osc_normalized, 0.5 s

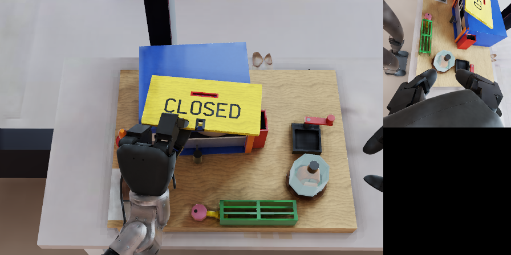R 303 -244 189, 22 63 -74, 95 3 31, 31, tips -12 57 127, -13 96 125, -47 34 57. L 363 42 180, 79 -59 -20, 26 3 96, 4, tips 21 71 117, 25 81 121, 51 33 44. Camera 3 2 892, 45 3 -89, 4 -100 -1

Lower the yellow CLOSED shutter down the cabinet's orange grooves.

[0.087, 0.227, 0.146, 0.162, 0.289, 0.069, 0.23, 0.000, 0.000, 0.000, 0.000, 0.000, 0.000, 0.000, 0.000, 0.000, -0.069, -0.046, 0.173, -0.657, 0.246, -0.427, 1.00, 0.000, 0.000, 0.000, 0.000, 0.000, 0.000, 0.000, 0.000, 0.000]
